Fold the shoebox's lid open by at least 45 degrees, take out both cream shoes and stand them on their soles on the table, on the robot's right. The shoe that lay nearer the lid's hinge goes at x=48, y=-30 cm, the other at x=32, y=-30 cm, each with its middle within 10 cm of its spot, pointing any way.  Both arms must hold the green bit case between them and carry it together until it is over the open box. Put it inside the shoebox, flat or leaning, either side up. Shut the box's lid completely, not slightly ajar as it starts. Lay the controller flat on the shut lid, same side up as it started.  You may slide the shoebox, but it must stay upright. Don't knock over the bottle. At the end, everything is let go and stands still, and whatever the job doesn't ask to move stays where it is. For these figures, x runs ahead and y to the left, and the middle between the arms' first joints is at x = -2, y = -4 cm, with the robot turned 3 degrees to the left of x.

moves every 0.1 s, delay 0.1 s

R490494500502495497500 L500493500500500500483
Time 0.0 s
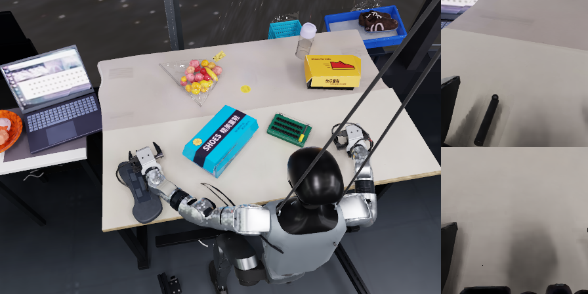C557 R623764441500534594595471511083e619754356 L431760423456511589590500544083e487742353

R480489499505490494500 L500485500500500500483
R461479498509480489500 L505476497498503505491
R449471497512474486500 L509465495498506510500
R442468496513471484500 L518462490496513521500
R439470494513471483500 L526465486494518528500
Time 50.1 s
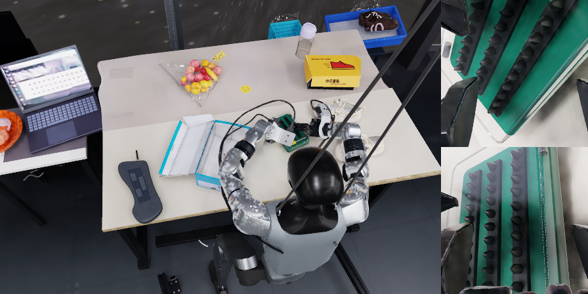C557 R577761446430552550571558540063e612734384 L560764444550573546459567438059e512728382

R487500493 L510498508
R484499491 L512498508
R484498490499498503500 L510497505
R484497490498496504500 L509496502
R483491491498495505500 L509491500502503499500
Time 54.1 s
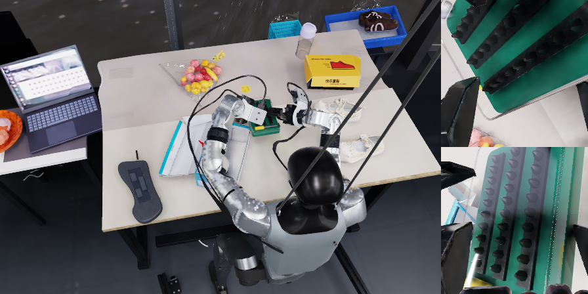C557 R547732438430548553568567531064e589735387 L528736444545576546458564435059e498713378

R450488459504493504500e471515484 L478489475504506496500
R450491459504492503500 L479490476504507496500
R451493460504492503500 L478492478503506497500
R462500469504493502500 L490496485504506496500
R471505476503494501500 L499501492504506496500
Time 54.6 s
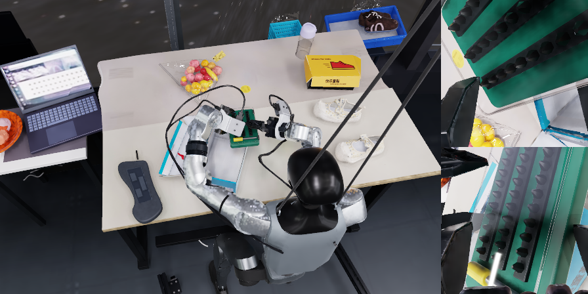C557 R531731424426544552565568535064e577742380 L511736433546577545457563435059e487715368

R480509484502494501500 L508504498504505495500e496500494
R483509487502494502500 L511505501504504495500e498500497
R484509487502493502500 L512506502503504496500
R485506488502493502500 L513504502504504496500
R484501487502493502500 L512500503504504496500
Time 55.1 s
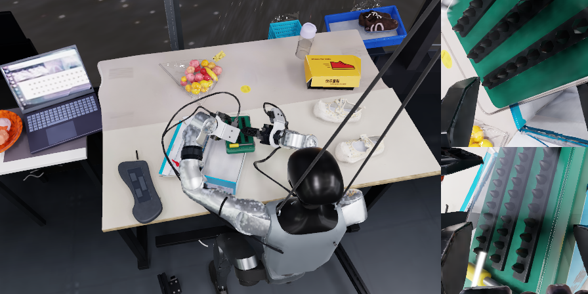C557 R528737423427544553566567535064e575746376 L509741431547576544457564436059e484716365

R485499487501493502500 L513498502503504496500
R492500491500493502500 L510499501503504497500
R499502496500493502500 L507499500502503497500
R505502500500493502500 L504500499502504497500
R510502503500495501500 L500500498501503498500
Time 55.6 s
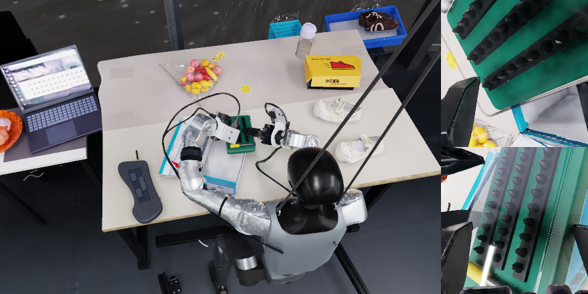C557 R529737423425542551564567538064e577746377 L510741431549574546457566439059e484716364

R510500501500496501500 L492499498
R508498498499497500500 L488497499
R502497495500497500500e509500503 L489497499
R498499495e506500502 L494496500
R495500495 L499496501
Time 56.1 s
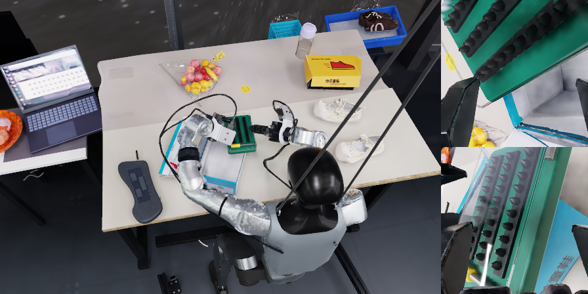C557 R536737425424542550563567539064e582746379 L507741430550574544456566439059e484716365

R493501494499497501500 L499496501
R494501494 L499497501
R494501494 L499497501
R494502495 L499497501
R494502495 L500497501
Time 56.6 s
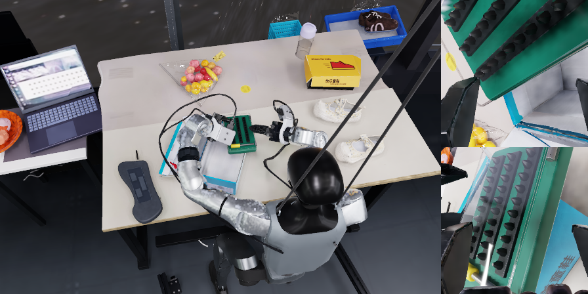C557 R535736425424541550562568539064e583746380 L507741430550574544456566440059e484716365

R494502495 L500497501
R495502495 L500497501
R495502495 L500497501
R495502495 L500497501
R494502495 L500497501
R494502495 L500497501
R494502495 L499498500
R495503495
R495502495
R495502495
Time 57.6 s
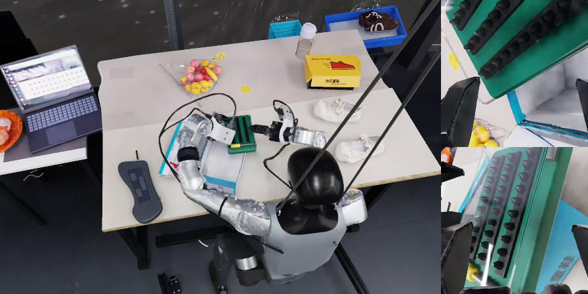C557 R535736425424541550562568539064e584746380 L507740430551573545457567440059e484716364

R494502495
R494502495
R494502495
R494502495
R495502495
R495503496
R495502495
R502501496515492491500 L498498501506494499500
R510501497530487481500 L496495502511488498500
R516502498542484474500 L494489504520479497500
R514501496543483473500e551491505 L495483507528473496500
R511503496544483476500e556491498 L493479508533469496500
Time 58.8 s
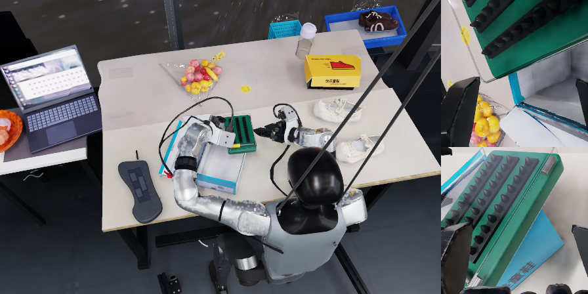C557 R541736425425538554566535567064e593744381 L504739430544563564470577444059e480716355

R505503495544481480500 L494474509535468496500
R498503493545479484500 L490473506534468495500
R496501494547478487500 L485474503532468494500
R494502494548477490500 L482478495526471489492
R493502494548476491500 L478481488521474485492
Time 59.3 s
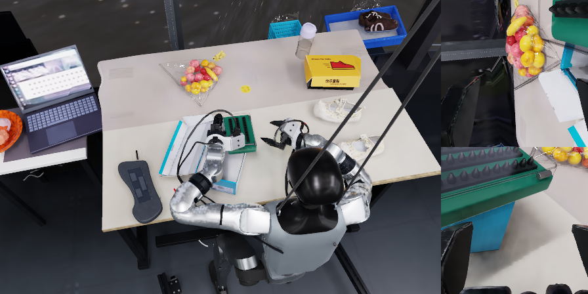C557 R545738424419523554545466583064e614741378 L501732432510523597501597477057e477719346

R494504495549476491500 L476486478513481478490
R495506494549476491500 L478488473509488471493
R497509494548476490500 L479488466505495464488
R497510492547476490500 L482483463505500459491
R497511493544478491500 L482479460505503457486
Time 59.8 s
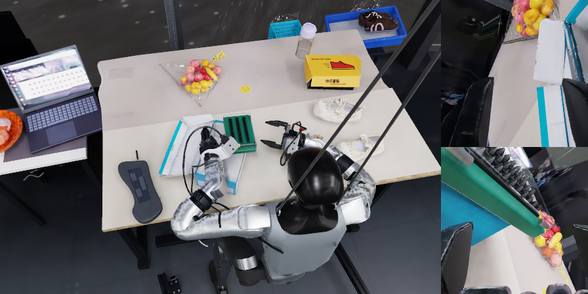C557 R543739424405502530513412545064e615740378 L491734420492517598547587489040e478730337

R497514493541479491500 L481477460506504458490
R494514495528484493500 L480482458504505459487
R491514496516490494500 L480489457501505458491
R487509500506496498500 L480495456499506457486
R483505501 L480499455497506456490
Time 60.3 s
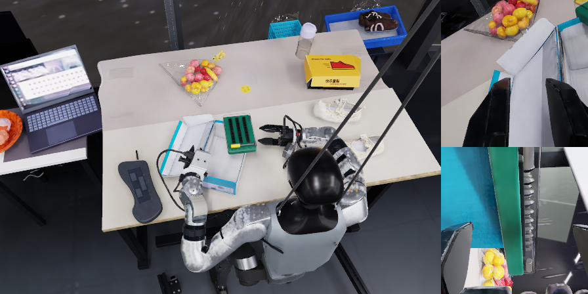C557 R539742423400502506498400499064e605734386 L483729402508514599592538487019e487742318

R482502503 L480505457495506459491
R484501504 L482508459494507463495
R489500504 L484521467491509477492
R494500503 L485532474489511491500
R498499502500501500460 L487546485487514509500
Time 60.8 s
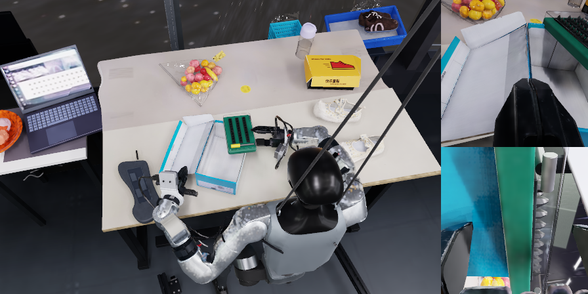C557 R533743423400503504497400498064e600733388 L475732385526512596596486475000e490741311

R499499502500501500460 L488556490485515520500
R499498501500501501463 L492549494487513521500
R499499501499500501482 L495538494489510517500
R499500501499500500484 L498522496493506509500
R500501501499501500484 L499513496495503505500e498493496
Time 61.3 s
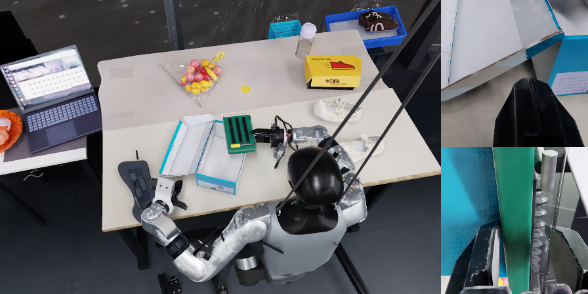C557 R532743423400503505497400498030e600733388 L471749382538531587592501460000e488739312

R499500501499501500484 L500507497497501502500e499494495
L501505497
L501504497
L501505497
L501505497
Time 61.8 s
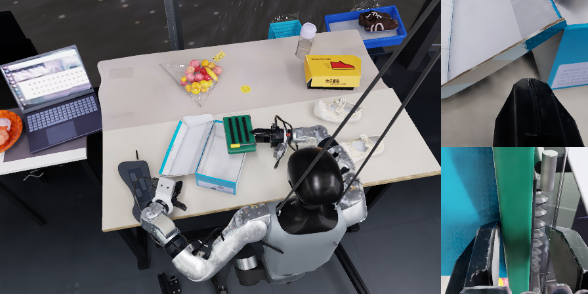C557 R532743423400503505497400497030e600733388 L471750382539533586591503458000e487737312

L501505496
L501504496
L501504496
L501504497
L501504497
L501504497
L501504497
L501504497
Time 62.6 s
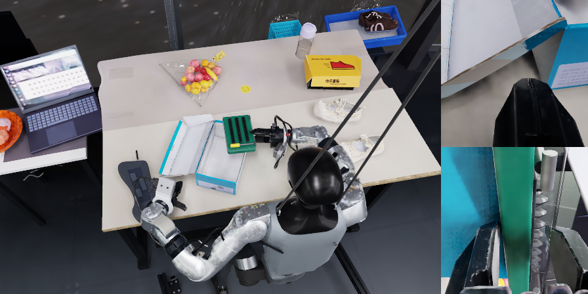C557 R532743424400503505497400499030e599733388 L471750382538533586591503458000e487738312

L501504497
L500502498
hold
hold
R501496500
R501492500
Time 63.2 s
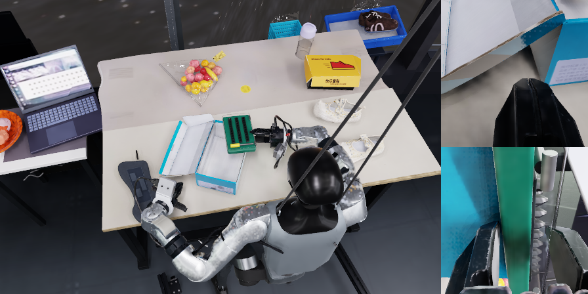C557 R532743424400503505497400499030e600734388 L471751382539534586591502458000e487737311

R499484499501501499490
R498477498
R492473492501506495490
R485469485500510492490
R477467476500514487490
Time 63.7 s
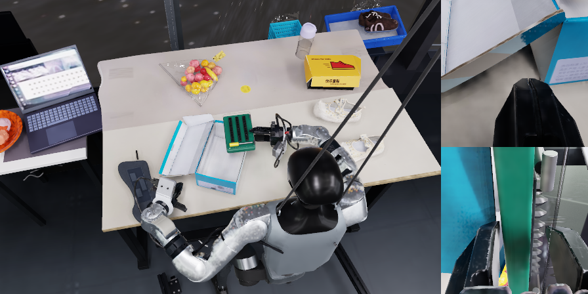C557 R531740423401513511487401500030e602735387 L471751382538535586591502458000e487737311

R473467472501517484490
R473472472501517482490
R475480476501518480490
R478492485501515479490
R482503493500514479490
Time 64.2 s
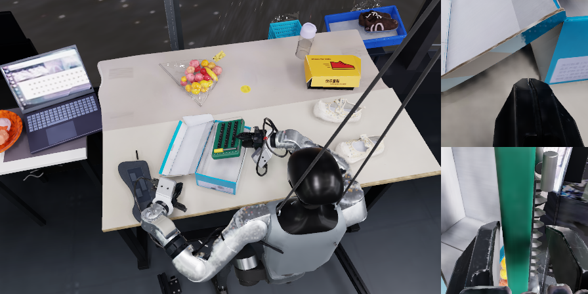C557 R519731410415543530458410509029e596735388 L471751382538535586591502458000e487737311

R484516500499509478490
R486524507499506479490
R489527510499504482490
R490526509499502486490
R492519507501501493490
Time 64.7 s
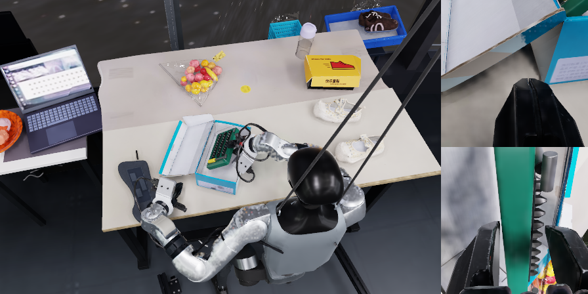C557 R512741408437570533431430518029e581727390 L471751382538535586591502458000e487737311

R494514506503500498490
R495508505504500503490
R496506503505499505490
R497500504505500505490
R498499503504500502490
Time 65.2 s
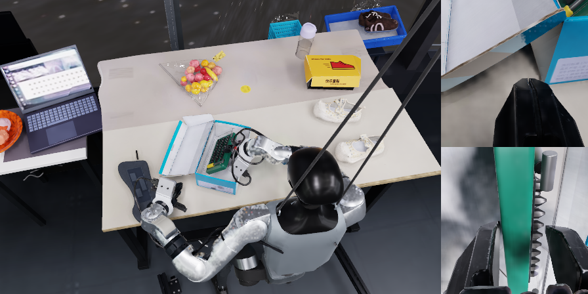C557 R510748409440573533429432519029e579728389 L471751382538535586591502458000e487737311

R497496504503500501514
R496495504503500501510
R499490502503500501507
R503486499503500501500
R505483498503500502500
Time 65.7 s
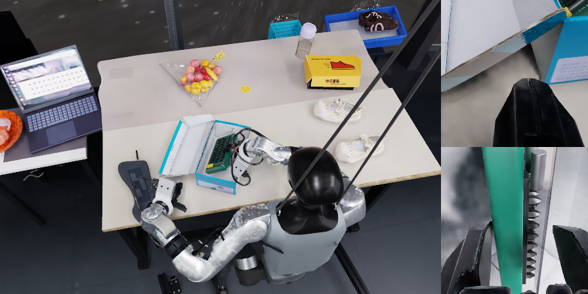C557 R510748409440573534429432519039e580729389 L471751382538535586591502458000e487737311

R505481497503499502500
R505479497503499502500
R506477496503499503500
R514467492503499504500
R522458489503499504500
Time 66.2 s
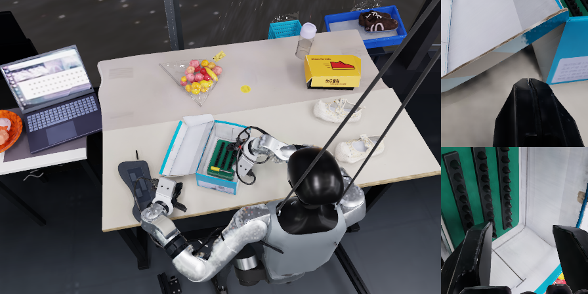C557 R514743407440572534429432519039e584728389 L471751382538535586591502458000e487737311

R537464490503498514500
R547477493503497522500
R550487495503496526500
R543485494506494527500
R529485495506494521500
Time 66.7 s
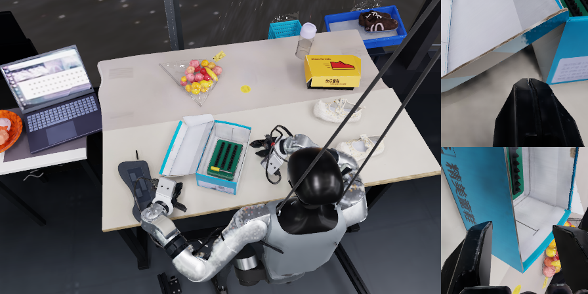C557 R535737405426558533445419520039e604733387 L471751382538535586591502458000e487737311

R517485495506495515500
R505486497505496509500
R503492499504499504500
R500494500503499502500
R500497501
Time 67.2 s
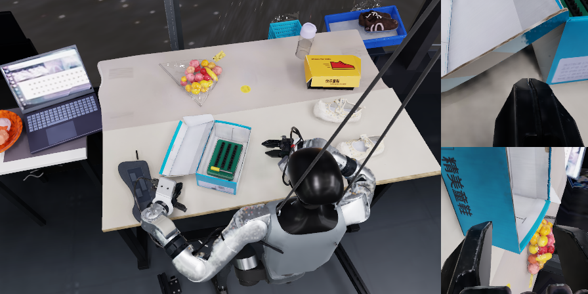C557 R542734404416544531458410516039e616738379 L471751382538535586591502458000e487737311

R500497502
R500498502
R500498502
R500498502
R500498502
R500498502
R500498502
R501498502
R501498502
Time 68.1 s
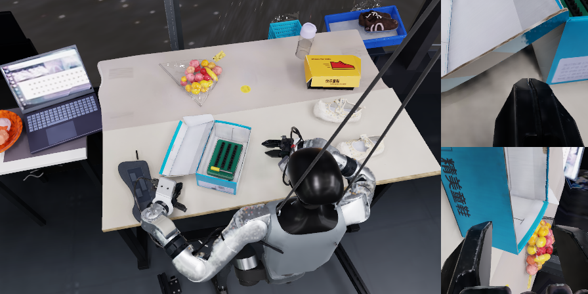C557 R542734404415544530459410515039e616738379 L471751382538535586591502458000e487737311

hold
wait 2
L503506504
L505513507
L509520515
L511524520
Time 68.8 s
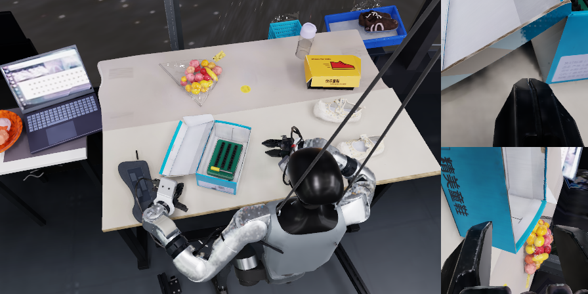C557 R542733404415543531459410515039e616738379 L472754383538535585591502459000e488738312

L512521525
L511517526
L507510526
L503507524499500500500
L488495518501501502500
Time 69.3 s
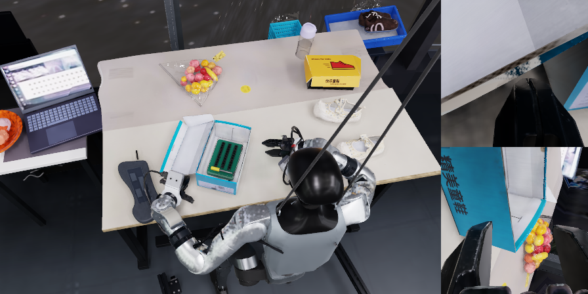C557 R542733404415543531459410514039e616738379 L476760394538535586591503458000e487742318

L475484514503503504500
L474472509504504505500
L480467505504505504500
L492461502505506504500
L500455501507507504500
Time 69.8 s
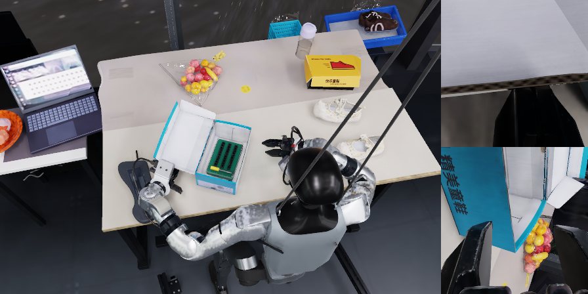C557 R542733404415543531459410514039e616738379 L467751399540535585588510454000e481737326

L513454498507509503500e492478495
L522455497507510503500e494478491
L532462495507511503500
L537466494509512503500
L541475492509513504500
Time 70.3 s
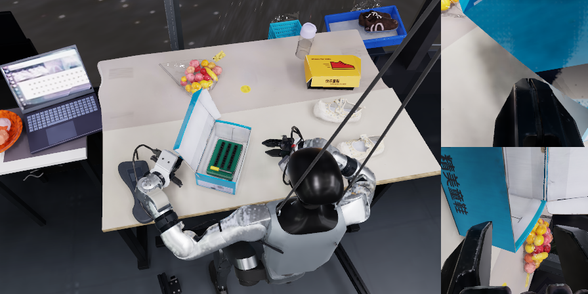C557 R542733404415543531459410514039e616738379 L474734397549532581580520444000e479730324

L543483490508513503500
L545496489507514503500
L545505489507515503500
L537508492507513503500
L530509494505511503500e505505492
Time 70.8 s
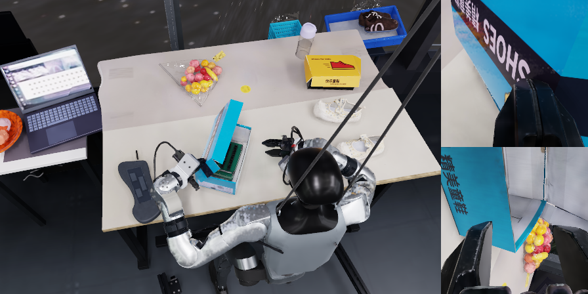C557 R542733404415543531459410514039e616738379 L492731392563526573566531432000e481733319

L516507497503506502500e502499494
L508503499
L495497501500494499540
L486497501498487499540
L471496501496476500540
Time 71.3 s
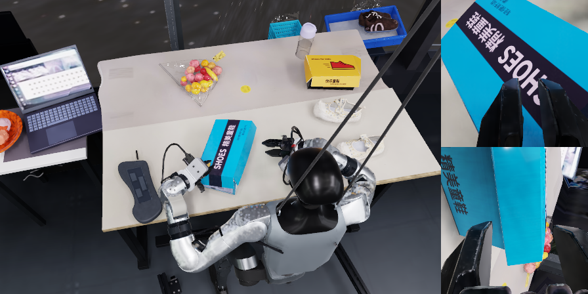C557 R542733404415543531459410514039e616738379 L496733391564527572563534430021e483733316

L462494502495468500540
L456494502494464500539
L454494502494463500523
L452500499493463500508
L450506496492464500500
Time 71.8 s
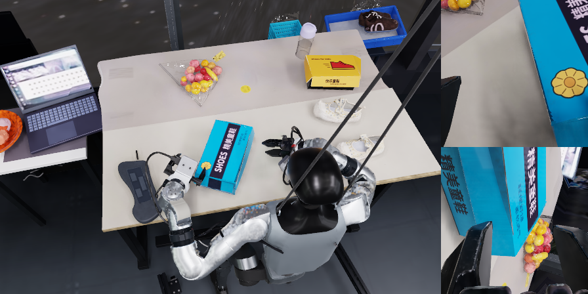C557 R542733404415543531459410514039e616738379 L479732392524535591589531465082e484729311

L447516493491464499500
L444523490490465498500
L441532487488466497500
L439538485488467497500
L443540484488470497500
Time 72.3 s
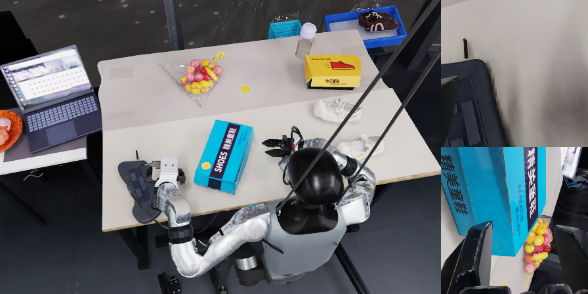C557 R542733404415543531459410514039e616738379 L456740388478548585596528509083e482727313

L448538484489473497500
L461528487491480498500
L473520490493486499500
L486511493496492500500
L492505496498496500500
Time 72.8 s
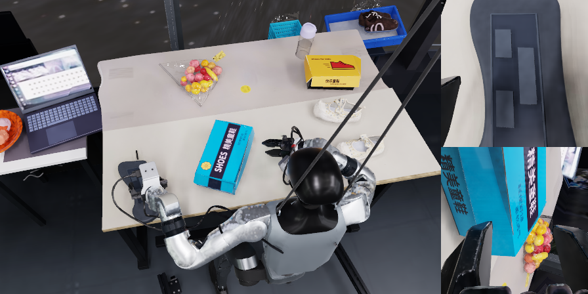C557 R542733404415543531459410514039e616738379 L439752383456560567590527535083e480728318

L496501499
L497500499
L498499500
L498498500
L498498500
L498499500
L498499500
L498498500
L498498500
L498499500
L498498500
L498498500
L498498500
L498498500
L498498500
L498498500
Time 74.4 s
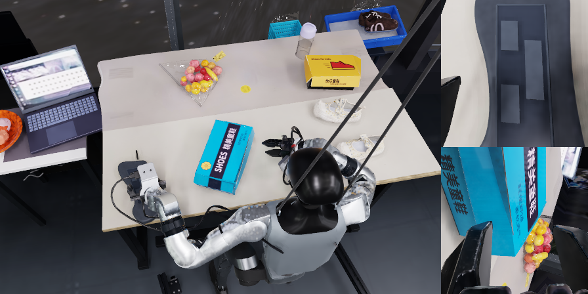C557 R542733404415543531459410514039e616738379 L438754382455561565589527536083e480728318

hold
hold
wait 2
L499511505
L497521510500501500500
L496526510
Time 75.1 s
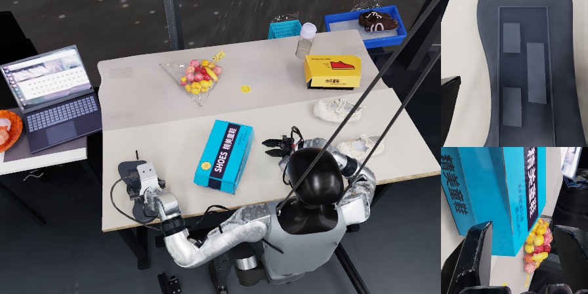C557 R542733404415543531459410514039e616738379 L437754384454560566589527537083e480729319

L497527504
L498523501
L498519500
L496512499
L494507498
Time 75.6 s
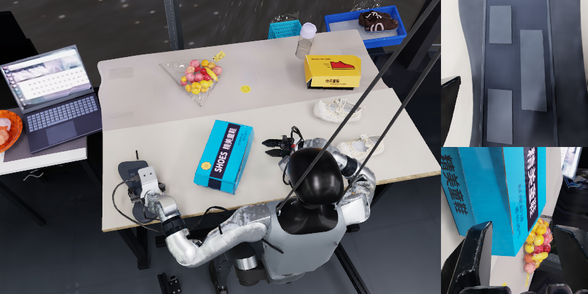C557 R542733404415543531459410514039e616738379 L436764385455561565589528536083e481732320

L496506499503501496500
L497506498504500491500
L499506499506500488500
L499506499506500486500
L500505500506500487500
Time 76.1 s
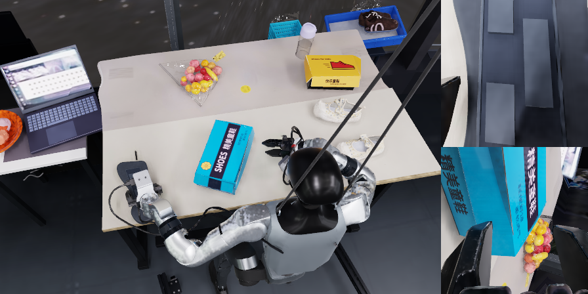C557 R542733404415543531459410514039e616738379 L434767384461562568591517537083e481733321

L500504500505500489500
L501503501504500493500
L501502501503500495500
L502501502502500497500
L502501502
